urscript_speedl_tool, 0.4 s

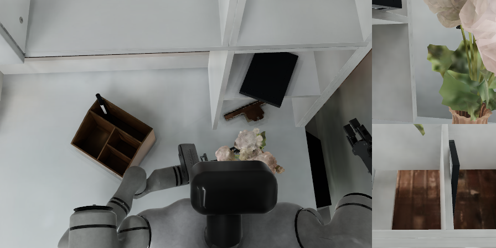R 419 950 327, -41 0 91, -1 -100 0, 38. L 171 1111 280, 95 20 24, 24 1 -97, 63. Camera 1219, 0 94 34, 100 0 0

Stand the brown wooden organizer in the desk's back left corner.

speedl(in_tool([0.000, 0.000, 0.000, 0.00, 0.00, 0.00]), a=5) # right
rq_move(104) # right
speedl(in_tool([-0.007, -0.058, -0.226, 0.29, -0.30, -0.17]), a=5) # left
rq_move(2) # left
